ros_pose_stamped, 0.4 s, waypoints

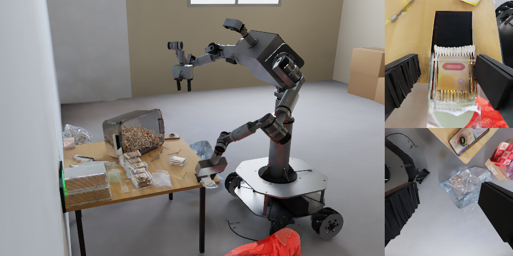R 247 -479 331, -8 1 -100, 64 -77 -6, 72. L 370 229 26, 1 -58 -81, -100 -2 1, 68. Camera 988 1742 901, -32 -88 -34, -94 34 0
right_pose: {position: {x: 0.2466, y: -0.4794, z: 0.3312}, orientation: {x: -0.939, y: -0.342, z: 0.034, w: 0.019}}
right_gripper: {position: 0.0720}
left_pose: {position: {x: 0.3705, y: 0.2294, z: 0.0257}, orientation: {x: 0.682, y: -0.665, z: 0.216, w: 0.215}}
left_gripper: {position: 0.0676}

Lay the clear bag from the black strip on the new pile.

right_pose: {position: {x: 0.2466, y: -0.4793, z: 0.3312}, orientation: {x: -0.939, y: -0.341, z: 0.033, w: 0.018}}
right_gripper: {position: 0.0710}
left_pose: {position: {x: 0.3663, y: 0.2302, z: 0.0228}, orientation: {x: 0.680, y: -0.665, z: 0.218, w: 0.217}}
left_gripper: {position: 0.0720}
